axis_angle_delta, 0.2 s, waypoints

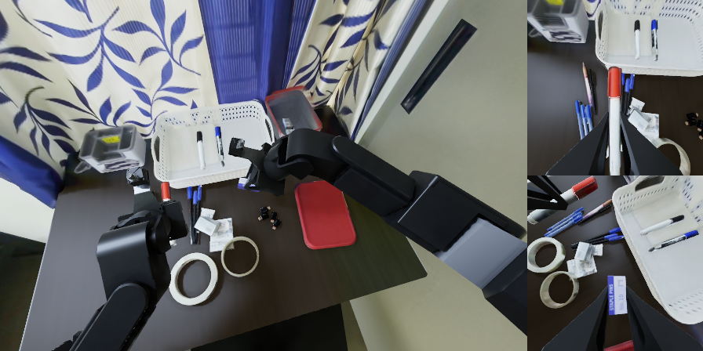R 458 57 113, 6 60 -79, 99 -13 -2, 24. L 380 230 116, 58 17 -80, 28 -96 0, 15. Base. Camera 220 24 553, 50 0 -86, 0 -100 0

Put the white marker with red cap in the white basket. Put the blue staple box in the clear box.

right gripper: 1.2
left position: 0.3 0.2 0.5; rotation: 0.39 -0.92 0.03 0.3; gripper: 0.8
base: 0.0 0.0 0.0
